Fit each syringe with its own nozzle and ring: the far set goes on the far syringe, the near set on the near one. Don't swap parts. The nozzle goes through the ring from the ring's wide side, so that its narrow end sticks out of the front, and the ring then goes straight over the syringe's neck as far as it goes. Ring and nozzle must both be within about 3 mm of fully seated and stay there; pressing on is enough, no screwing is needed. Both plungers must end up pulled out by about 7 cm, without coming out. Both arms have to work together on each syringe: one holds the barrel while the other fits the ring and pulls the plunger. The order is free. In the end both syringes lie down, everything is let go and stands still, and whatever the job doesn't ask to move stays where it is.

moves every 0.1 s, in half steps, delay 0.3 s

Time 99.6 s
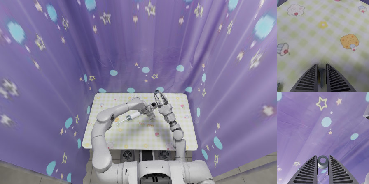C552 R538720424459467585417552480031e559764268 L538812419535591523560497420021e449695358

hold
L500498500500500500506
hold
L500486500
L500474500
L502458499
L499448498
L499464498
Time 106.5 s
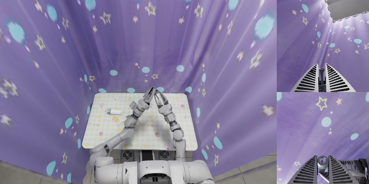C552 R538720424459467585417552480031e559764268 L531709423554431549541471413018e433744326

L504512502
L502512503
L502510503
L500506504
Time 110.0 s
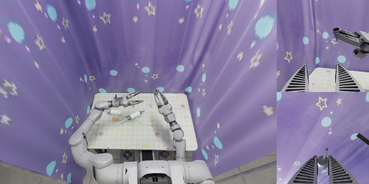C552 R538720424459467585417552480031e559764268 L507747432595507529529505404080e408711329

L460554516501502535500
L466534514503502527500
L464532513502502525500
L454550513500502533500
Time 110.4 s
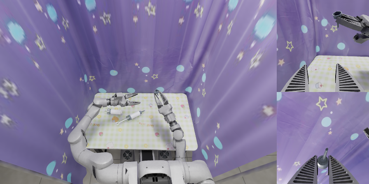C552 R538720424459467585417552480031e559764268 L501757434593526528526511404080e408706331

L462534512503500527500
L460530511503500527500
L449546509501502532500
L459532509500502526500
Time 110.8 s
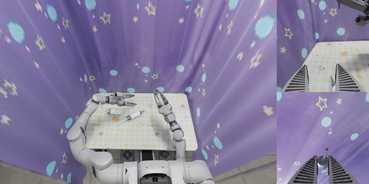C552 R538720424459467585417552480031e559764268 L493765437586543527522516404080e408701333

L457530506502502525500
L446540503501504532500
L453532501501502528500
L453526501502502525500
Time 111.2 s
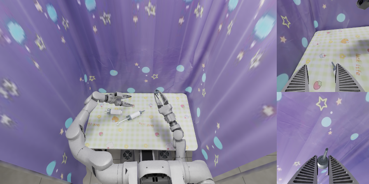C552 R538720424459467585417552480031e559764268 L485772438577558526518520404080e408697334

L440536498500504531500
L447528498501504528500
L448522497500504526500
L438530492499506529500
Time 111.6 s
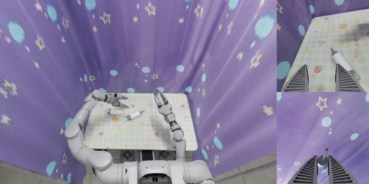C552 R538720424459467585417552480031e559764268 L475780438565572525512523403080e408694334

L441526492501504528500
L441522489500504526500
L440522488499506524500
L444518490499506522500
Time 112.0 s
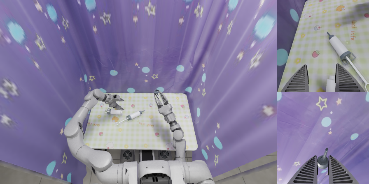C552 R538720424459467585417552480031e559764268 L464786436550583523504524403080e408691335

L457514492500504519500
L467512492500504514500
L471512492500502512500
L475512494499502510500
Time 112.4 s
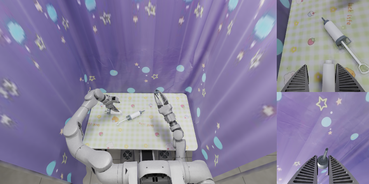C552 R538720424459467585417552480031e559764268 L453791434538590520497523403080e407689334

L478510495501502509500
L482506497500502507500
L485506498500502507500e502484503
L485506498501502506500e503482505
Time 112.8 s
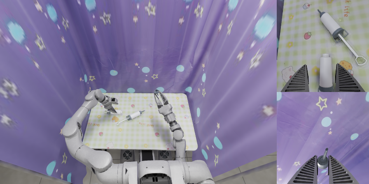C552 R538720424459467585417552480031e559764268 L449793432532593519494522403080e407689334

L490494506502502503500
L490496504
L493500500499500503500
L496502498
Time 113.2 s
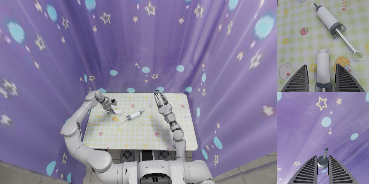C552 R538720424459467585417552480031e559764268 L446795431528594519492522403080e407687334

hold
L496500500
L494500501
L494500501
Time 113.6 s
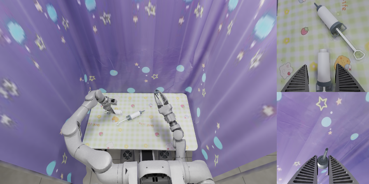C552 R538720424459467585417552480031e559764268 L445795431527594518492521403080e407686334

L496502500
hold
hold
hold
hold
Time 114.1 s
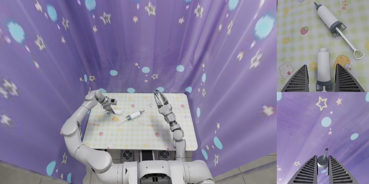C552 R538720424459467585417552480031e559764268 L445795431527595518492521403080e407686335

R500500500511510476490 L499510506501502502485
R500500500522518456490 L499520510501502502485
R499498498519514462490 L503518508502502499494
R500498500515512467490 L504520502
R503496501518514465490 L502522499
R502492499520512464490 L503524498
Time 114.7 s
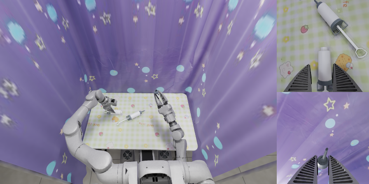C552 R538721423459467585426567491031e561765268 L444797433526595519491522403063e408687336

R503496501514508473490 L502518499
R503498501513510475490 L502516499e508496509
R503496501515512474490 L503516501e508496509
R500496500513510475490 L508502509
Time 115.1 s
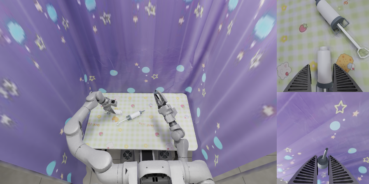C552 R537721423458467585444583504031e565765268 L444800433526595519491522403064e409689336

R499496498511508476490 L508506505
R499496498511508476490 L507510500
R499496498511508476490 L508512497
R499498498511508479490 L508510497
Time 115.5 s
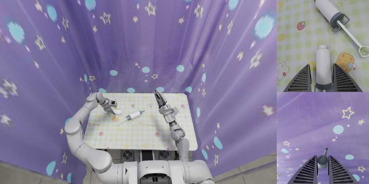C552 R538721424459467585460590515031e567766268 L444803433526595519490522403064e410688337

R499498498511508479490 L506510499
R500500500510508482490 L506510499
R500498500508506483490 L506510499
R497500499508506483490 L506508499
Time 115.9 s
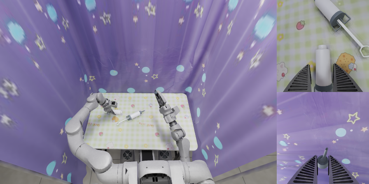C552 R538720424459467585476594524031e569766268 L444805433526595519491522403064e410689338

R499498498508506486490 L506506499
R500498500510506482490 L506508499
R500500500511510476490 L506508499
R500498500514510473490 L506508499
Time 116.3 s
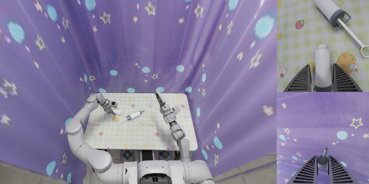C552 R538720424459467585488594531031e570766268 L444806433526595519491522403064e411690338

R499496498514510473490 L504508500
R499498498511508476490 L504508500
R499496498505504490490 L506508499
L506508499e506496506
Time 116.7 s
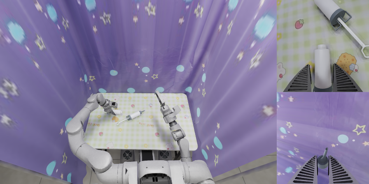C552 R538720424459467585506592538031e572766268 L444807433526595519491522403064e411690338

L505508497e506494506
L507494507
L508494505
L508496502
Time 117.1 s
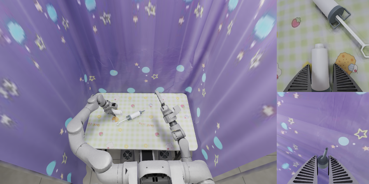C552 R538720423459467585514590541031e573766267 L444810432526595518490521403064e411691339

L508496502
L508496502
L506498501
hold
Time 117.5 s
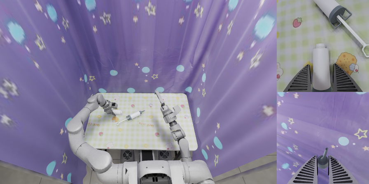C552 R538720423459467585514590541031e573766267 L444810433526595519490522403064e412690339

hold
hold
hold
L500500500500500500460
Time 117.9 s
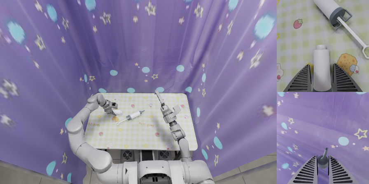C552 R538720423459467585514590541031e573766267 L445809433526595519491522403064e412690339

L500500500500500500460
L500500500500500500460
L500500500500500500460
L500500500500500500460
L500500500500500500460
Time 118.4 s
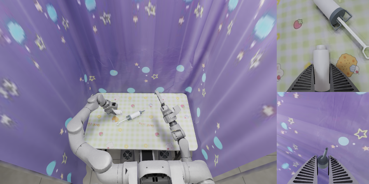C552 R538720423459467585514590541031e573766267 L445809433527595519491522403043e412690339

hold
L500498500
L500486500
L500474500
L511458503502500499490
L525444506505500497490
L551430510507502493490
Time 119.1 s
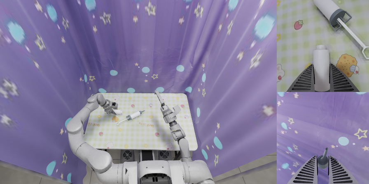C552 R538720423459467585514590541031e573766267 L445808433527594519490522403043e411689339

L569424516509504492490
L581420516511504491490
L581420513510504489490
L581420508510504489490
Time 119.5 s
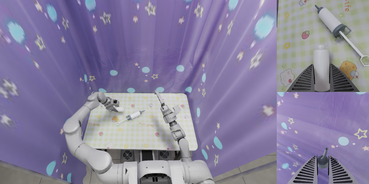C552 R538720423459467585514590541031e573766267 L453796434530593522490526404043e409685337

L580420507510506489490
L578418503508506490490
L575416503508506490490
L577412499508506490490e498492497
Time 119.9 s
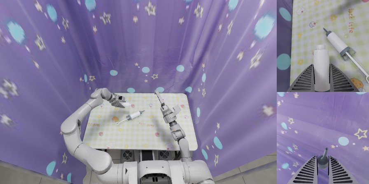C552 R538720423459467585514590541031e573766267 L470781436538588527488533406043e408681335

L578412496508506490490e499494498
L572426483506506491490
L571424481506508491490
L570412487508508490490
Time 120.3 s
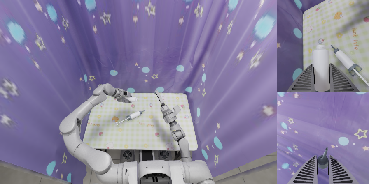C552 R538720423459467585514590541031e573766267 L486762437546583531487541410043e408677334

L570410487508506490490
L572410483510506489490
L571410481510506489490
L565428483509504492490
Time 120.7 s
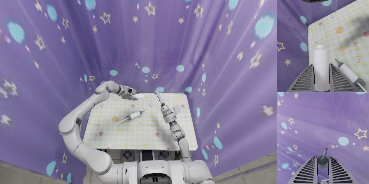C552 R538720423459467585514590541031e573766267 L501746434554578532486546412043e408675334

L560442483507504493490e504502507
L535470488e503510505
L509502492
L497510499
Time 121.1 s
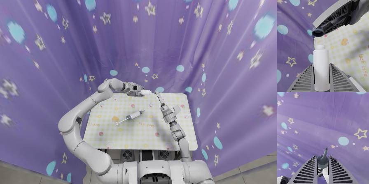C552 R538720423459467585514590541031e573766267 L515729431561572535486553416043e408672334

L497504502
L497504502
L496504500
L497502499
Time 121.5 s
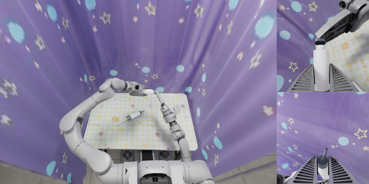C552 R538720423459467585514590541031e573766267 L518727429562571534486553416043e409673335

hold
hold
hold
R497506499499500503490
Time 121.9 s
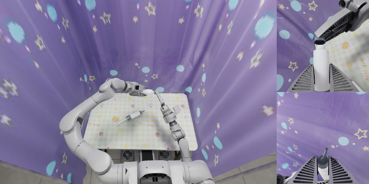C552 R538720423459467585514590541031e573766267 L518727429562571534486553416043e409673335

R496510498499500506490
R496510500
R494506501
R492502503
R495498503
R497496502
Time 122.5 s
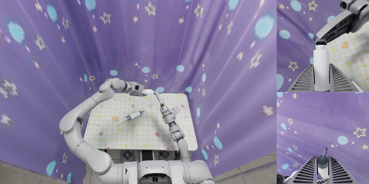C552 R537722423460467586512591540031e572766266 L518727429562571535486553416043e409673335

R498494501
R498494501
R499492498
R497492499
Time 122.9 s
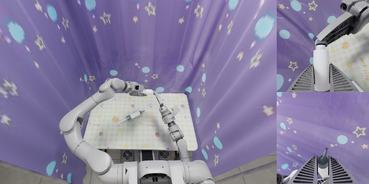C552 R536722424460467586512591540031e572766267 L518727429562571535486553416043e409673335

R497494499
R497496499
R497496499
R496498500502502496490
R493498500505502492490
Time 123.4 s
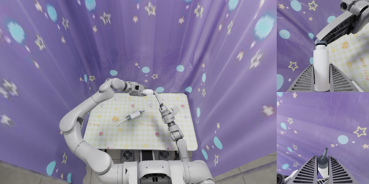C552 R535721423460467586512591540031e571766266 L518727429561571535486553416043e409673335

R493496500507504489490
R491496501510506482490
R491496501509506480490
R488498500510506482490
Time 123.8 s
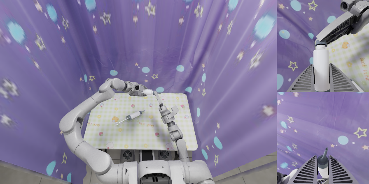C552 R535721424460467586517589542031e571766266 L517727429561571535486553416043e409673335

R490498499507504489490
R494500501505502492490
R491500501504502491490
R489500502504502491490
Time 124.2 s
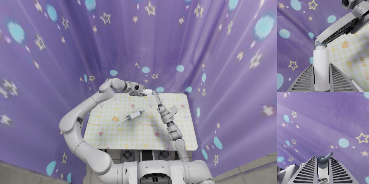C552 R534721424460467586530584546031e572766266 L517727429561571535486553416043e409673335

R492500503503502493490
R492500503
R492500503
R492500503
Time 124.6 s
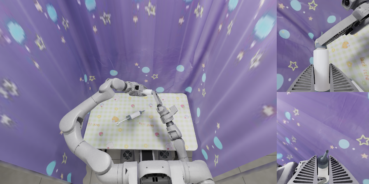C552 R532721424460467586535581547031e573766267 L517727429561571535486553416043e409673335

R494500501
R496500500
R496502500
R496502500
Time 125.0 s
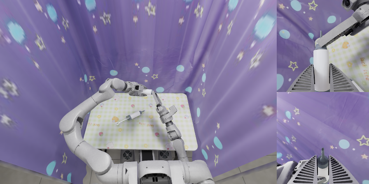C552 R532721424460467586536580548031e572766267 L517727429561571535486553416043e409673335

R496500500
R496500500
R496500500
R497502499
R496502498
R496502498
hold
hold
hold
R497502499500500500509
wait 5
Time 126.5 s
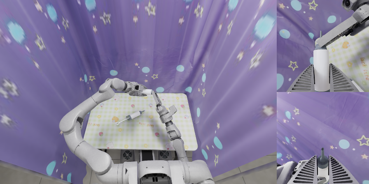C552 R532721424461467586536580548031e572766267 L517727430561571535486553416043e409673335

R499500498
hold
R501500497
R501500497500500500525
R501500497500500500525
R504498500502500499516
R507496500
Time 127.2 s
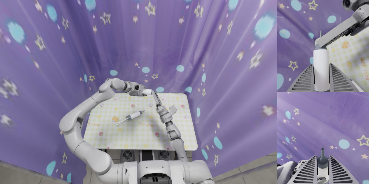C552 R531721424460467586536580548036e572766267 L517727430561571535486553416043e409673335

R508498502
R507498503
R506498501
R506498501
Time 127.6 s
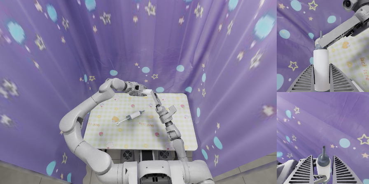C552 R531721424459467585536580548055e572766267 L517727429561571535486553416043e409673335

R504498502
hold
hold
hold
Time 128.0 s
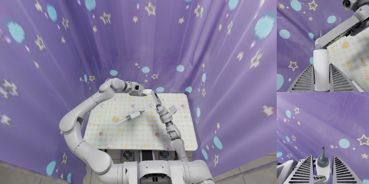C552 R531721424460467585536580548055e573766267 L517727429561571535486553416043e409673335

hold
L489494524498498497490
L478486547494496494490
L478476563486490485490
L492466566482488478490
L497478544488492484490
L513478525488490481490
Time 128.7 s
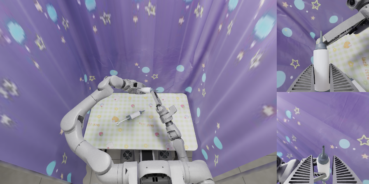C552 R531721424460467585536580548055e573766267 L515725435563570533489551414043e410673336

L526470519486484474490
L541466512486478471490
L556466498487476472490
L563476484492478484490
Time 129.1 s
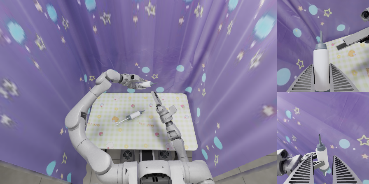C552 R531721424460467585536580548055e573766267 L517719442571563532502543410043e414673340

L560488479494480494490
L563486477493484497490
L565490480495486503490e535504530
L560494483496486509490e549496537
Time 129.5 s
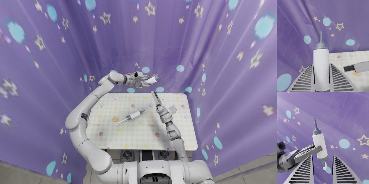C552 R531721424460467585536580548055e573766267 L528711442575553539523535409043e414676340

L557500481496490512490
L545496486496492509490
L527492495499496506490
L520500497499496506490
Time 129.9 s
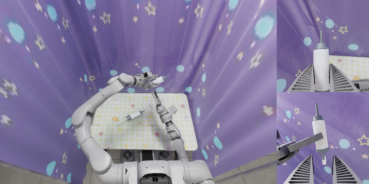C552 R531721424460467585536580548055e573766267 L540708438569556545532533411043e420675345

L516502499498494508490
L517502497498496508490
L515500498500498507490e522466505
L511502498499496506490e517466501
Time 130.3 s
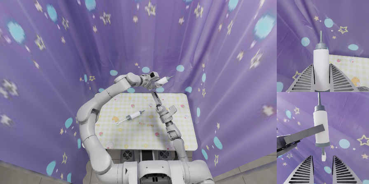C552 R531721424460467585536580548055e573766267 L546708436565560547533533411043e427672349

L508490505
L507496503500498504490
L506504501499498506490e517472501
L507500500499496506490e518468498
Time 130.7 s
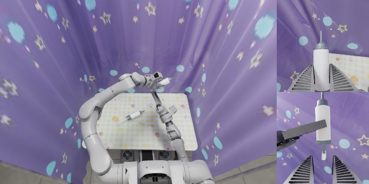C552 R531721424460467585536580548055e573766267 L550708435562563547533533412043e431667350

L501490506
L499494506
L494502506
L493504504
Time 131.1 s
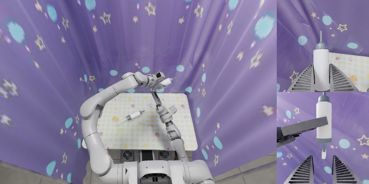C552 R531721424460467585536580548055e573766267 L552708434560565547533533412043e434664351

L493504504
L493504504
L495502503
L497500502
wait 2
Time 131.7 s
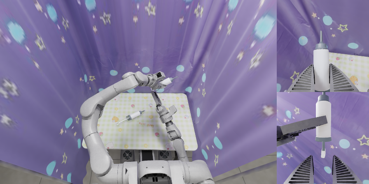C552 R531721424460467585536580548055e573766267 L552708435560565547533534412043e434663351

hold
R496498509500500500495
R492494521500500500495
R491494520500500500492
R486494518500500500492
R483494522497500499492
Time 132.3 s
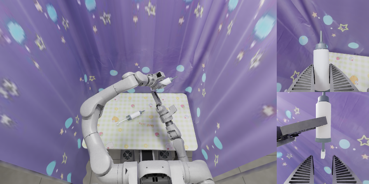C552 R531721425460467585537580548052e572766268 L552708435559565548533534412043e434663351

R489496516499500498492
R487494513500498500492
R483496518500498500492
R483494518
